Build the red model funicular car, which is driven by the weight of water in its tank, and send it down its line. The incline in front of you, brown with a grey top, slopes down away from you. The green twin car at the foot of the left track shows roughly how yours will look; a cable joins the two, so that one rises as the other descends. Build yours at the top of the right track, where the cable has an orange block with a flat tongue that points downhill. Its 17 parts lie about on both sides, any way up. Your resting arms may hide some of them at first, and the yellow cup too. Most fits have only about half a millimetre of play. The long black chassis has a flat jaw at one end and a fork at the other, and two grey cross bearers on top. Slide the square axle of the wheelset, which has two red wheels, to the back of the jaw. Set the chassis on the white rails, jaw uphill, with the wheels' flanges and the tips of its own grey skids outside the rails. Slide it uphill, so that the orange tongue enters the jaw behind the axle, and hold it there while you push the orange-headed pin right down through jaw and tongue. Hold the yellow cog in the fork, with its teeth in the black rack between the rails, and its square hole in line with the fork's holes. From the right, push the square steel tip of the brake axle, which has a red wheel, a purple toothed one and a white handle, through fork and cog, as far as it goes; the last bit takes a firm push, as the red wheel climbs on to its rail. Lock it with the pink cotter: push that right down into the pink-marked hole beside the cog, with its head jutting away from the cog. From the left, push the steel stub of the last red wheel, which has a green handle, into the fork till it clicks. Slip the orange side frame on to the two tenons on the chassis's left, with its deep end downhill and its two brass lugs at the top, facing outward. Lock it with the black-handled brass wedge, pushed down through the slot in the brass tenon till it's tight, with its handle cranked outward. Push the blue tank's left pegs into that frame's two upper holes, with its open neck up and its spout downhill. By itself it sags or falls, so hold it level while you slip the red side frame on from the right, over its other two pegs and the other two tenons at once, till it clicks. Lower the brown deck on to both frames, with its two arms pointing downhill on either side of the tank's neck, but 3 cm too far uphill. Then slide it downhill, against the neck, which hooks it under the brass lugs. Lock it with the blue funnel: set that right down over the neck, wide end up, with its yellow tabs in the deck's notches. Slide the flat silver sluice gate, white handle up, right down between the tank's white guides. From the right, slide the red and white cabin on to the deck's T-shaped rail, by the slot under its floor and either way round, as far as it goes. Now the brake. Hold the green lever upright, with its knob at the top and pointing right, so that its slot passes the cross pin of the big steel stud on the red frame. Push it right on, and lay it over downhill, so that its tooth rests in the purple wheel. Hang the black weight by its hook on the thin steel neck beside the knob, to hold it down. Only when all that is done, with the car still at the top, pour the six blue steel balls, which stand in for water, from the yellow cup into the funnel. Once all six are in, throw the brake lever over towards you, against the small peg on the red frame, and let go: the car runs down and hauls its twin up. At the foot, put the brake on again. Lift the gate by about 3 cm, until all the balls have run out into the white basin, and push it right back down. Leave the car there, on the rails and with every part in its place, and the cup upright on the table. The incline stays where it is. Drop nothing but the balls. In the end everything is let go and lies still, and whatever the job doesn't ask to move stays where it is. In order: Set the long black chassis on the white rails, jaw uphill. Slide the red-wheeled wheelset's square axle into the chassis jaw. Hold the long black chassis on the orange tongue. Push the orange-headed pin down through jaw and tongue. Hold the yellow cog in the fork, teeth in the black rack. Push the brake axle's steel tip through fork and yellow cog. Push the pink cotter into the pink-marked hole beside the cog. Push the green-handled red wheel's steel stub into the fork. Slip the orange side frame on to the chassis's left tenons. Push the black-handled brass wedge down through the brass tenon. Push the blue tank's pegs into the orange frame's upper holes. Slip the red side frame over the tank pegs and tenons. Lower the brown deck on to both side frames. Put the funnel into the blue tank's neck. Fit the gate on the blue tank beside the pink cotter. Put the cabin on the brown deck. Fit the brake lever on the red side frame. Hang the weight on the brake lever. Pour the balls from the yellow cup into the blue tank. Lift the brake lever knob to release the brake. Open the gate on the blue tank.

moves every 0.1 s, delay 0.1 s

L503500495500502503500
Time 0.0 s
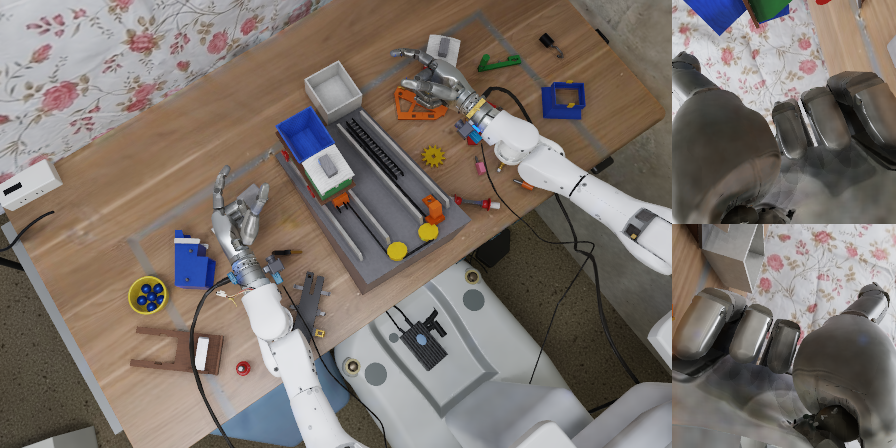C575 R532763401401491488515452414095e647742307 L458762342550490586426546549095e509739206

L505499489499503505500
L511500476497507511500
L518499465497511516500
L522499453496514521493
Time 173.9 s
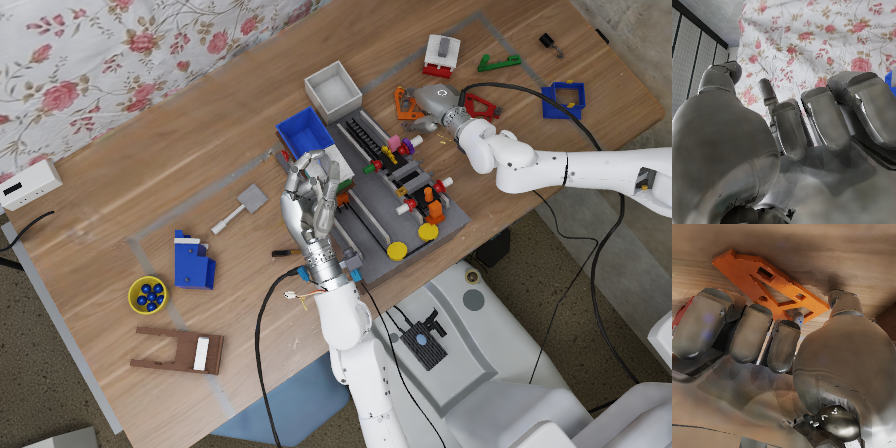C575 R541801396474596508497508400035e646725329 L496709333552451570441538571023e534747191

R499505501500500500489
R501504501500500499477
R502503500500500499482
R502503500499500499490
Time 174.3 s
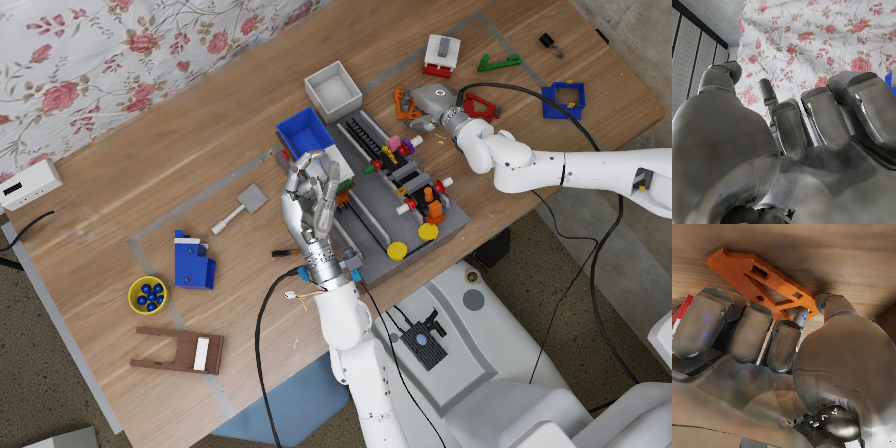C575 R540802397474596509497508400013e645725329 L496709333552451570441538571023e534747191

R501503500499500500490
R502503499499500500490
R502495499
R502486499
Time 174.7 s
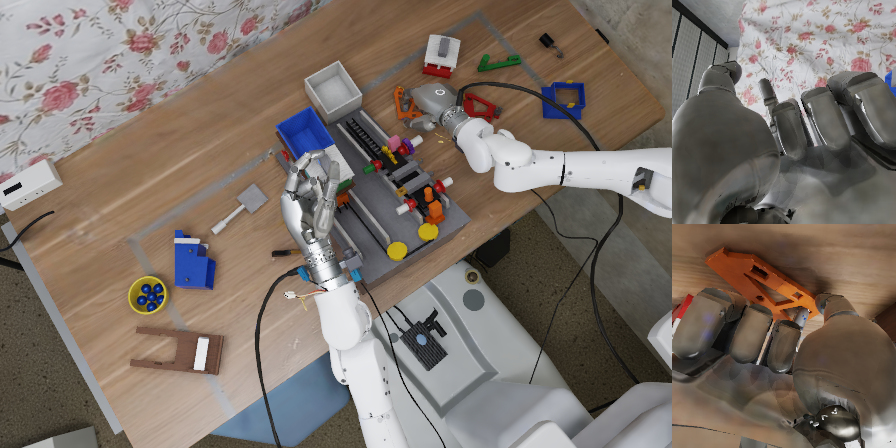C575 R541801396474596508497507400013e645724329 L496709333552451570441538571024e534747191

R500473500
R497462503
R496470504
R496485504
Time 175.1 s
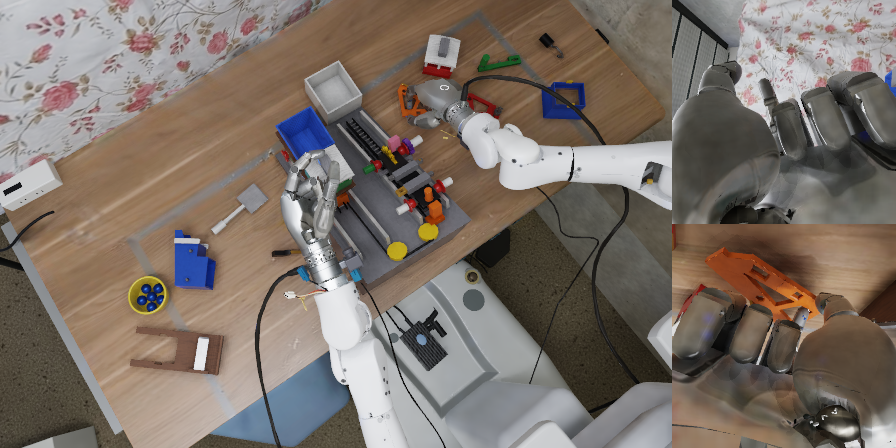C575 R541794396475597507497506400013e647722331 L496709333552451570441538571024e534747191

R498495502
R499497502
R499497502
R499497502
R499497502
R500498501
R500498501
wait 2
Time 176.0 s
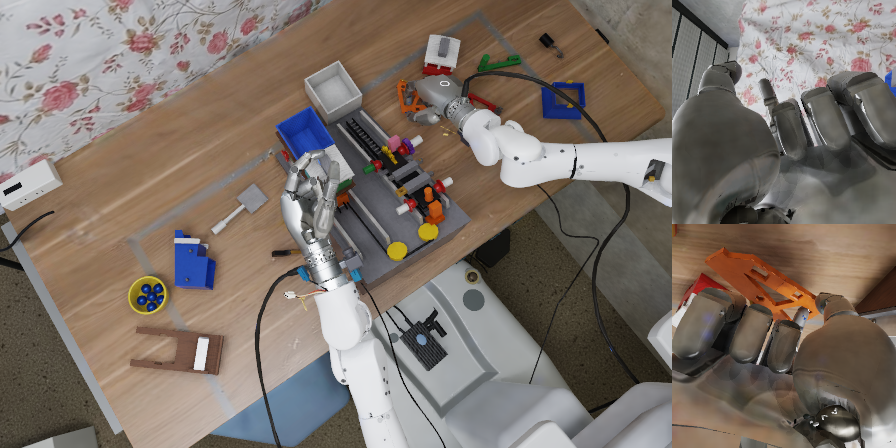C575 R541791396474596508497507400013e648721331 L496709333552451570441538571024e534747191

hold
R500499501e500500500
R499496501502499501490e502502498
R498492501504497502490e506504496
R499490499505496502490e511506493
R500488498506495503490e514507490
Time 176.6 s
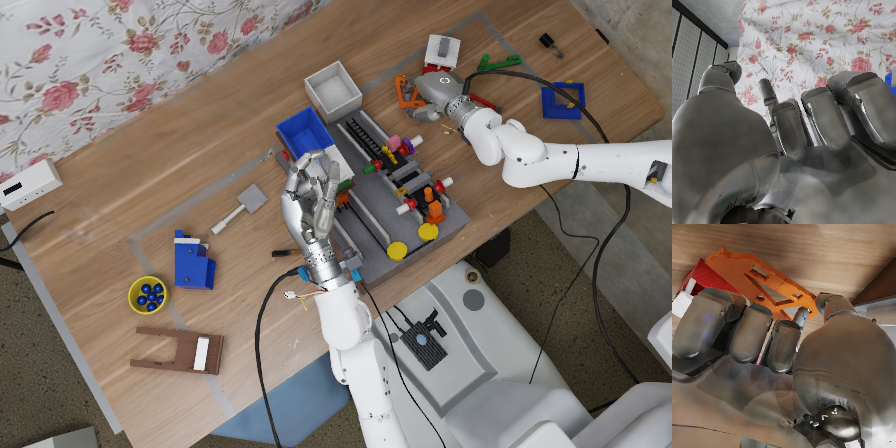C575 R540787398471595512500513401013e650722330 L496709333552451570441538571024e534747191

R501484498507494503490e518508488
R504482498509493503490e521508486
R506478496511492502490e523508484
R510477494513491501490e526507482
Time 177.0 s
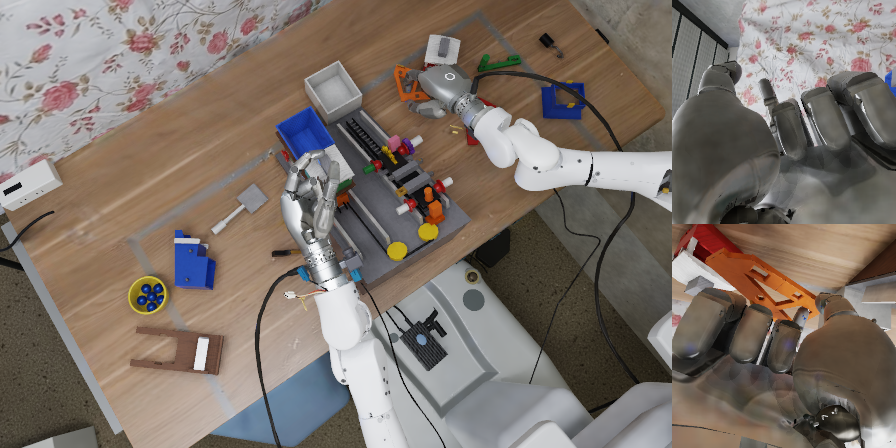C575 R539779398466592521509526404013e656724326 L496709333552451570441538571024e534747191

R512476492514491499490e528505481
R516476489515490497490e529504480
R517476486516489495490e530501479
R521478484518489492490e531499478
